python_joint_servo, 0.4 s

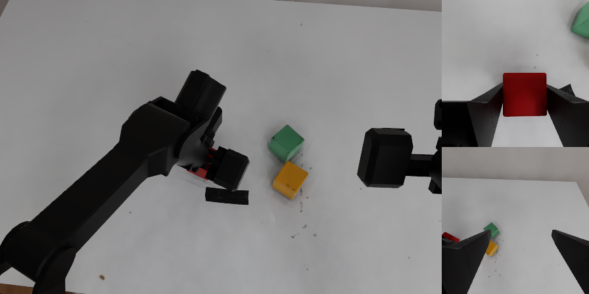R joints 0 74 82 -49 0 0, 361 -253 269, 75 -1 -66, -1 -100 0, 86. L joints -27 118 97 -50 0 -2, 421 34 54, 29 -15 -94, -42 -91 1, 44. Camera 152 -9 660, 44 1 -90, 3 -100 0
right.servo_j([-0.006, 1.286, 1.432, -0.860, 0.000, 0.008])
right.gripper.move(0.086)
left.servo_j([-0.476, 2.062, 1.698, -0.871, -0.002, -0.041])
left.gripper.move(0.044)

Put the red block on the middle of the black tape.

left.servo_j([-0.626, 2.035, 1.644, -0.878, -0.155, -0.437])
left.gripper.move(0.000)
